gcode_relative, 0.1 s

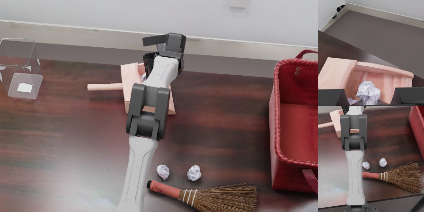R 573 -169 20, 67 29 -68, 23 -96 -18, 22. Camera -544 23 1196, 65 -13 -75, -19 -98 0

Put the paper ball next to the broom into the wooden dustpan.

G91 G1 X0.0 Y0.0 Z0.0 A0.3 B-0.1 C0.2 S19.6
